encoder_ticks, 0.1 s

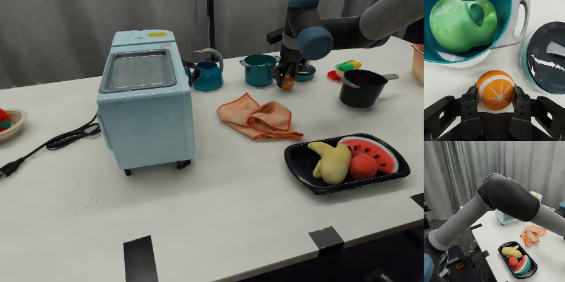R joints -200 -34 70 -144 -93 -24, 836 -181 31, 29 -17 -94, 3 -98 19, 42. Camera 146 386 434, 74 -30 -61, -40 -92 -4
-230,1656,2839,406,986,1775,42

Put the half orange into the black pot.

-230,1654,2840,403,984,1775,2
